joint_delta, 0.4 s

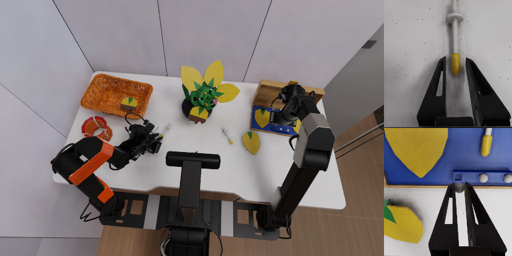R joints -3 113 -91 52 0 3, 379 -354 60, 24 -4 -97, -12 -99 1, 10. L joints -31 94 -18 -40 1 1, 291 162 17, 65 -39 -65, -50 -86 1, 20. Camera -106 -4 889, 46 2 -89, 8 -100 1

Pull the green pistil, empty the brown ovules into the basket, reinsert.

R500500500500500500494 L370447456492705284501
